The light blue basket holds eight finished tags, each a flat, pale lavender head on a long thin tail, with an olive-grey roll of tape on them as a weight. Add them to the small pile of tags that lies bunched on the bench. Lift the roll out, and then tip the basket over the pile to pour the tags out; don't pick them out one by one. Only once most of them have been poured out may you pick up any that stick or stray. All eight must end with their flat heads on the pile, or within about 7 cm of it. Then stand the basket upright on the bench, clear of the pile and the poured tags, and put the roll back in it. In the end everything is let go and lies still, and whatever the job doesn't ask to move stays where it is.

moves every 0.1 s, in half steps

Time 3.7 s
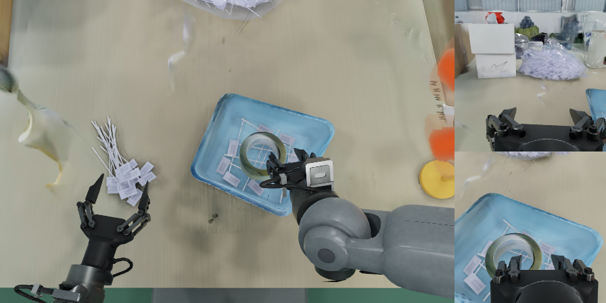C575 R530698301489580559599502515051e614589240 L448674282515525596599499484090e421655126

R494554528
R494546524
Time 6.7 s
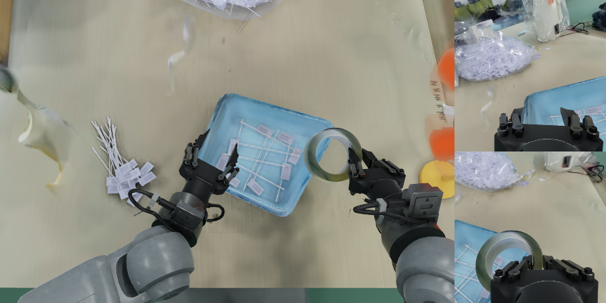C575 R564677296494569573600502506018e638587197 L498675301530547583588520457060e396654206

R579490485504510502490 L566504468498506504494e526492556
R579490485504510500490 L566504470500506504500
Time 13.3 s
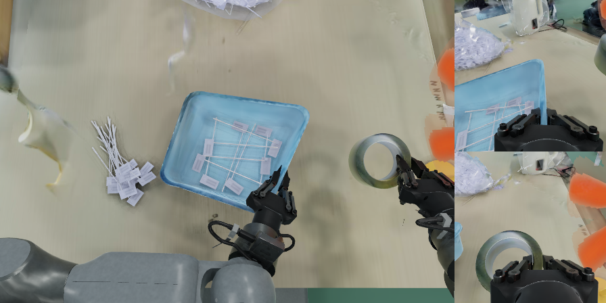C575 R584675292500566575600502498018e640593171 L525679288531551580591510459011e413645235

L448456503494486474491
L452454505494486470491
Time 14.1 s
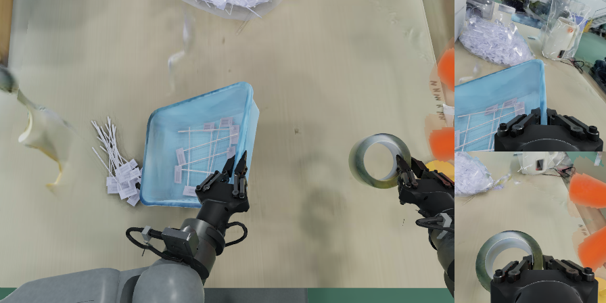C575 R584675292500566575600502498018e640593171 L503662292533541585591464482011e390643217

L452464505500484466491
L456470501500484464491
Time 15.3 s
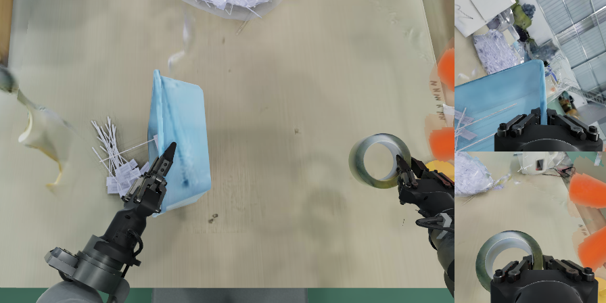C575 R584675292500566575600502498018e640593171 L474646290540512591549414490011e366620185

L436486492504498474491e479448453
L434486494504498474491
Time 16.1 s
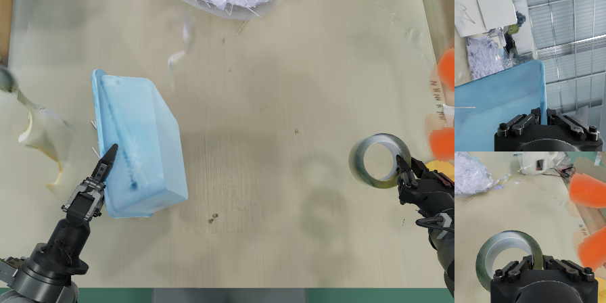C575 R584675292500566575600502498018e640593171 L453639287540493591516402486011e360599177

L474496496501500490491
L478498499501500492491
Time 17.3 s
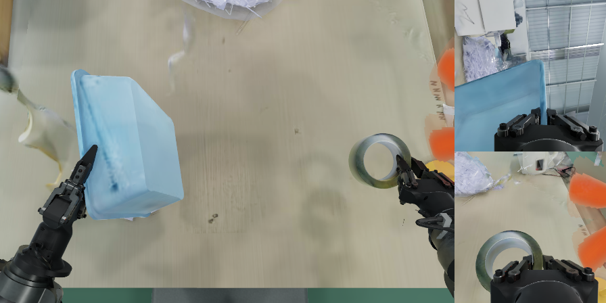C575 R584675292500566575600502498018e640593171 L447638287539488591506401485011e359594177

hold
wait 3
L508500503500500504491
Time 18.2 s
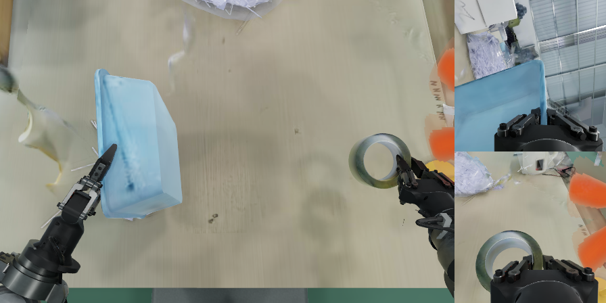C575 R584675292500566575600502498018e640593171 L453640288544496590520403486011e359595178

L567494512500510530491
L569496511502510530491
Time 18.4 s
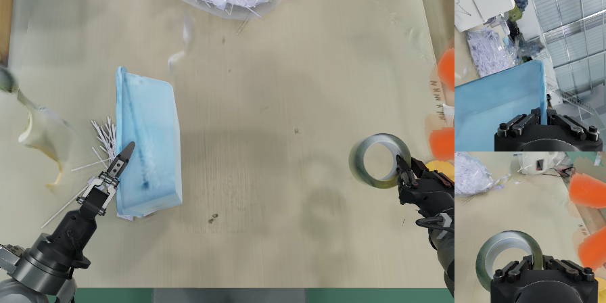C575 R584675292500566575600502498018e640593171 L461641289548505587534407486011e360600178

L570498509502510528491
L568504508502510526491
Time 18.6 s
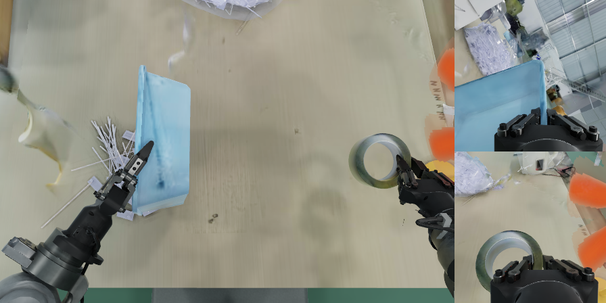C575 R584675292500566575600502498018e640593171 L468641290551510586544411485011e361607179

L568508508502510526491
L566514506502508526491
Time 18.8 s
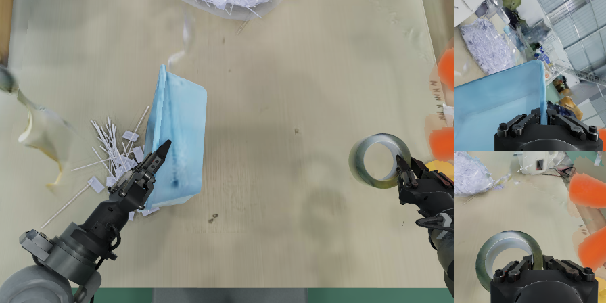C575 R584675292500566575600502498018e640593171 L473643291552514584550415483011e363613181

L566514504502508526491
L568514502502510526491e538584535
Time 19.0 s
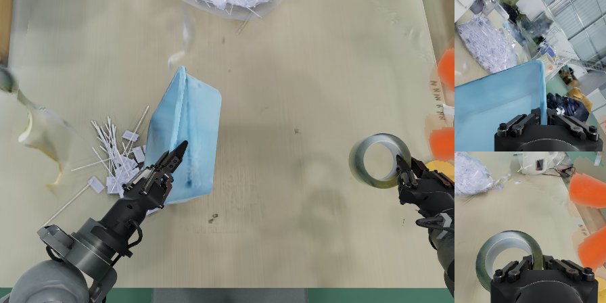C575 R584675292500566575600502498018e640593171 L481646291553521582560423481011e366622185

L570510505504510526491e543584541
L568504506504508526491
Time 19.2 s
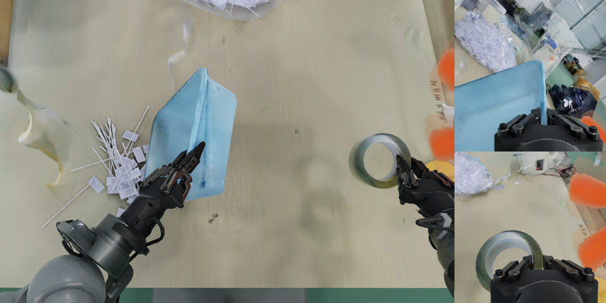C575 R584675292500566575600502498018e640593171 L486647291553524581566428479011e370629188

L570506505504508526491
L570506501504510526491
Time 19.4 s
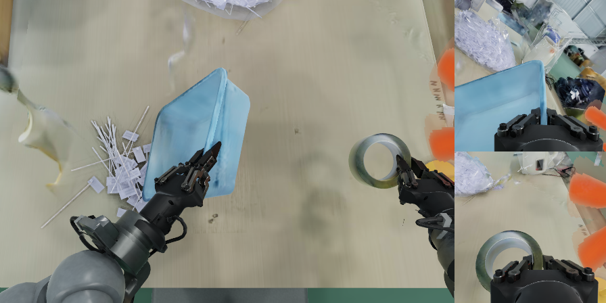C575 R584675292500566575600502498018e640593171 L493648292553529580572435476011e375636194

L570512501504510526491
L566514502506508528491
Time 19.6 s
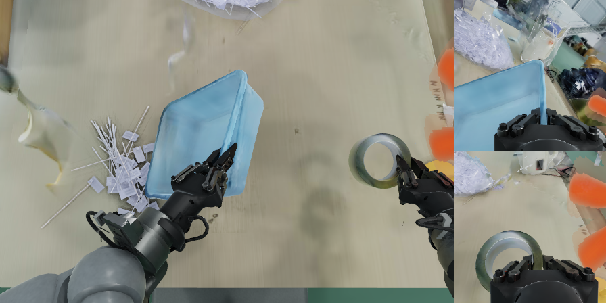C575 R584675292500566575600502498018e640593171 L501650292552535578579446472011e382642202

L568520500506508528491
L566522500506510526491e571544555
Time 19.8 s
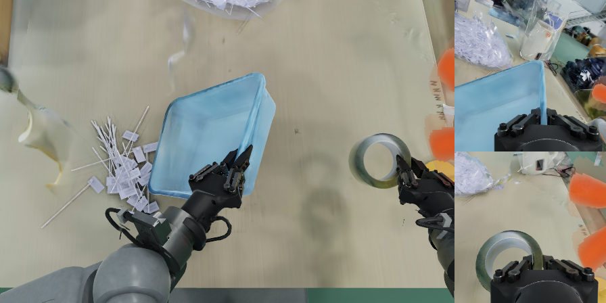C575 R584675292500566575600502498018e640593171 L506652292551538578583453469011e387645207

L564528500506510526491e571538549
L558534502506506524491
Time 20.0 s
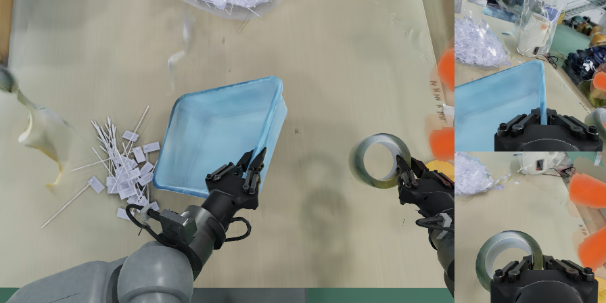C575 R584675292500566575600502498018e640593171 L514655292549542577586464465011e396650213

L556538502506506524491
L552546499504506524491
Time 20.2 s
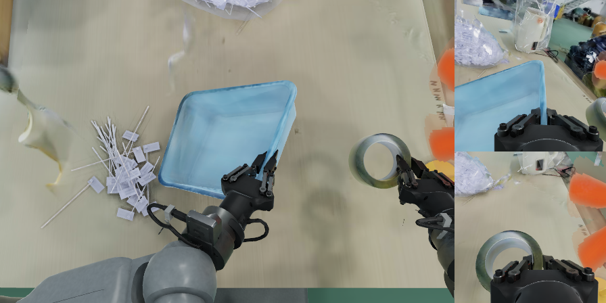C575 R584675292500566575600502498018e640593171 L520659291547544576588472462011e402652217

L550546501506506524491
L548550501506508524491
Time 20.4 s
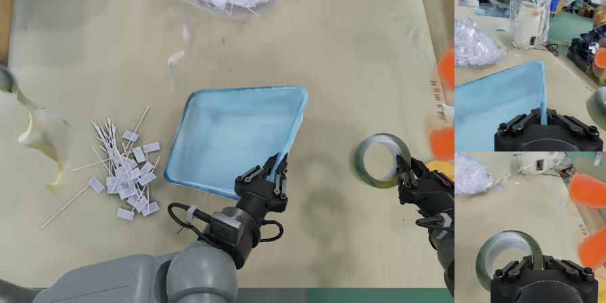C575 R584675292500566575600502498018e640593171 L525664291545547576589481459011e407653221

L548550501507506522491e547496543
L544552501507504522491e547492545
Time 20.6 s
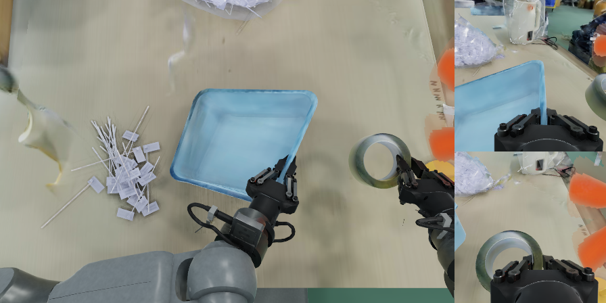C575 R584675292500566575600502498018e640593171 L529668291543548576590487458011e411654224

L546552501509506523491
L544552503508506525491
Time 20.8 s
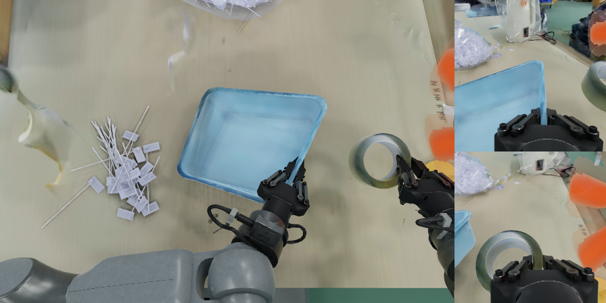C575 R584675292500566575600502498018e640593171 L535675291540550577589497455011e417653228

L542554503508506525491
L542552503509506523491e554488538
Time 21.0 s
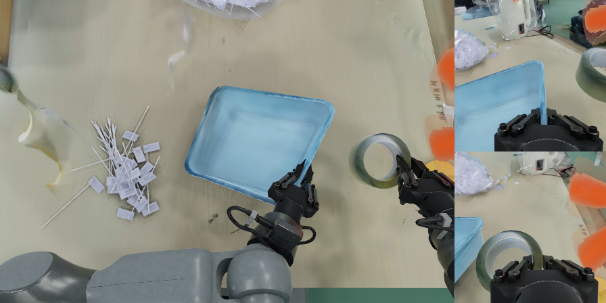C575 R584675292500566575600502498018e640593171 L539680291538551577588506453011e423654231

L536554502507504522491e552484539
L524530506505502514491
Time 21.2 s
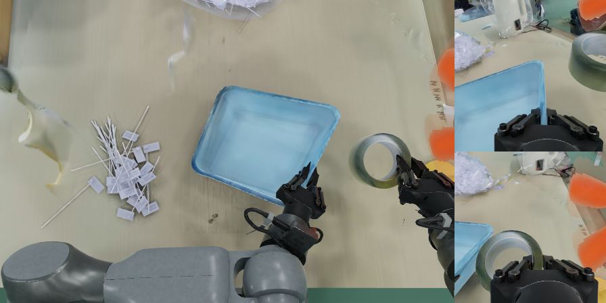C575 R584675292500566575600502498018e640593171 L543685290536552577587513452011e427652234

L520526503505502510491
L518528505505502510491
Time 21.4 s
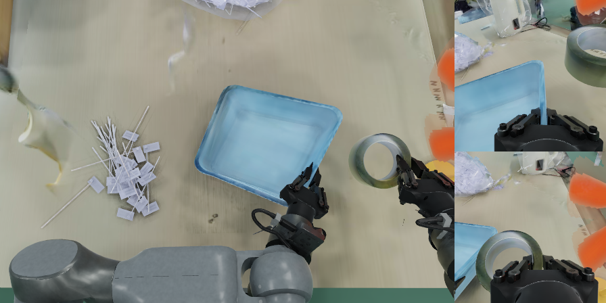C575 R584675292500566575600502498018e640593171 L544687291535552578586515451011e429652235

L520528501505502512491e533486522
L514518505505500508491e524482526
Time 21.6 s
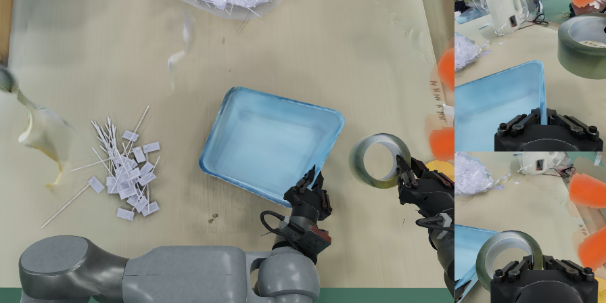C575 R584675292500566575600502498018e640593171 L547690290533553578585520451011e433651237

L512512507504502506491
L508514505
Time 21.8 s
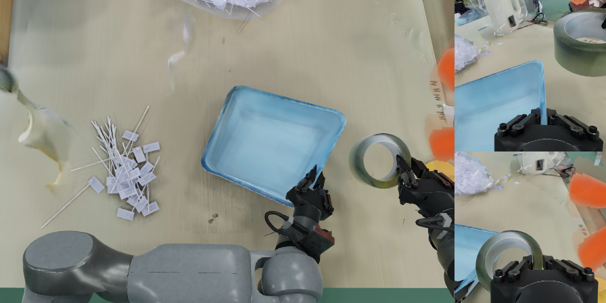C575 R584675292500566575600502498018e640593171 L547692291532553578584522450011e434650238

L508512503502500502491
L508510503504500502491
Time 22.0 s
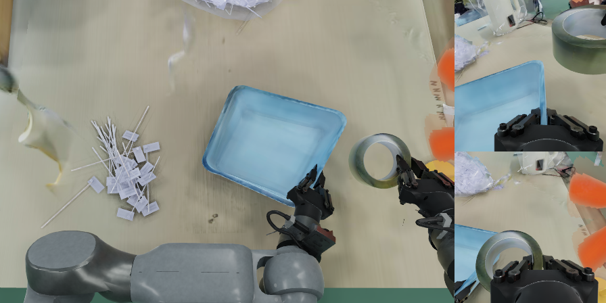C575 R584675292500566575600502498018e640593171 L548693291532553579584523451011e435650238

L506512500e513492511
L504510500e509490511
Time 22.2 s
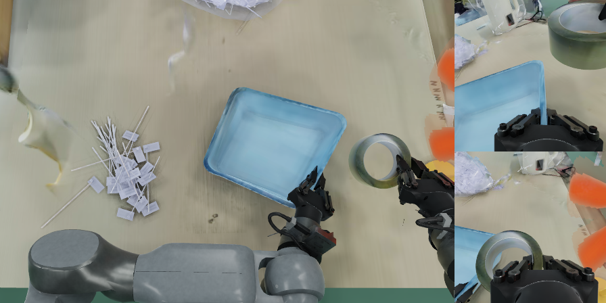C575 R584675292500566575600502498018e640593171 L548695291532553579584523450011e436650239

L502506502
L502502502
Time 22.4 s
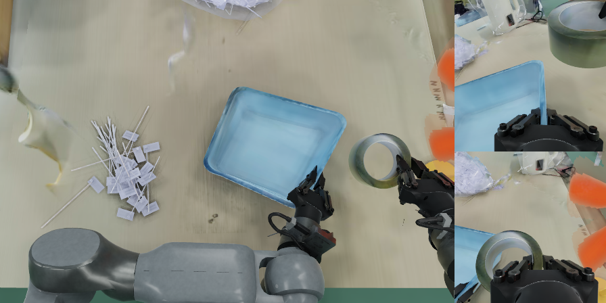C575 R584675292500566575600502498018e640593171 L548696291532552579584524451011e436649240

hold
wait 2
L502500500500500502535
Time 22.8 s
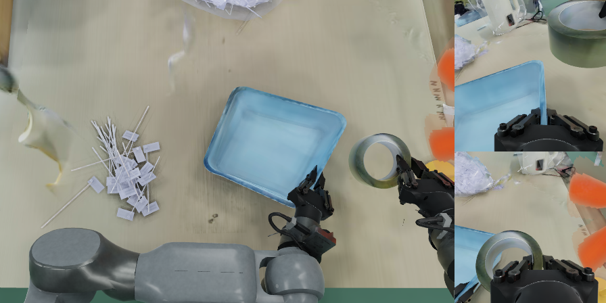C575 R584675292500566575600502498018e640593171 L549696291532552579584524451013e436649240

L502500500500500502535
L500498500500500500528
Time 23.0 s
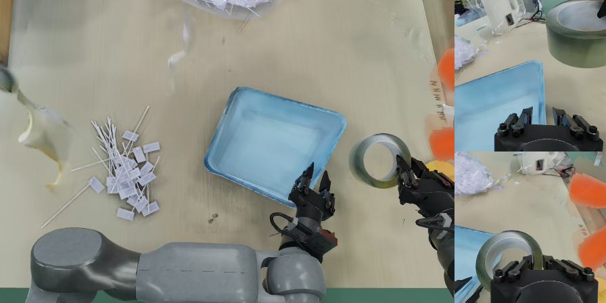C575 R584675292500566575600502498018e640593171 L549696291532552579584524451039e437649240

L498500502500500500510
hold
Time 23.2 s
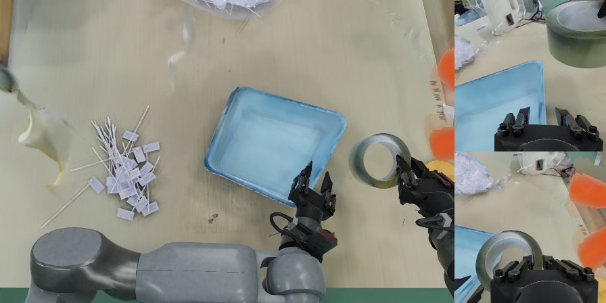C575 R584675292500566575600502498018e640593171 L549696291532552579584524451044e437649240

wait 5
L500498500
L500498498
L503484492
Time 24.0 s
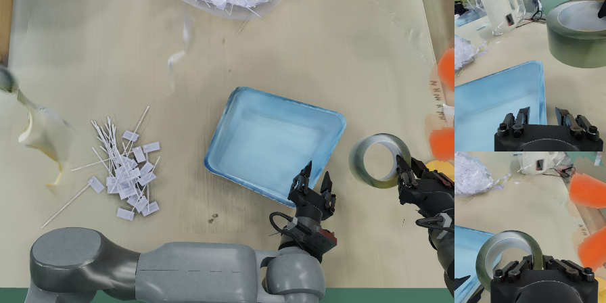C575 R584675292500566575600502498018e640593171 L549696291532552579583524450044e436649240

L501474488
L503454482
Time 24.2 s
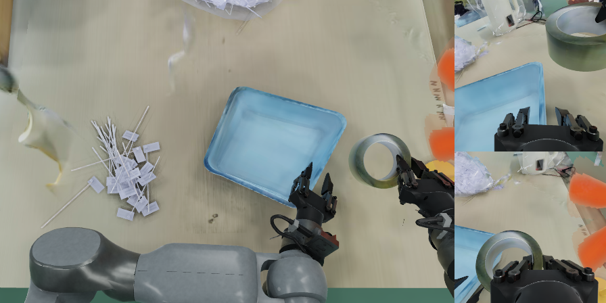C575 R584675292500566575600502498018e640593171 L548693289531553579583525451044e436649240

L502442476
R496500502 L492442475
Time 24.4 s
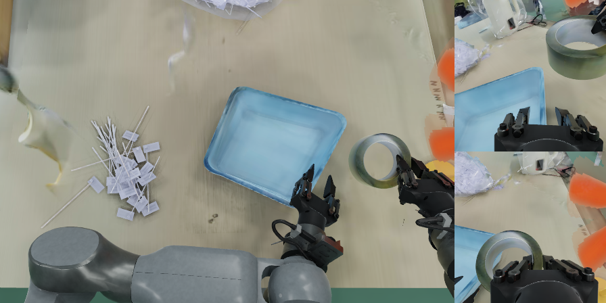C575 R584675292500566575600502498018e640593171 L548687287531553579583525451044e436649240

R490502505 L481448477
R469504512498496500490 L461460481e463478512
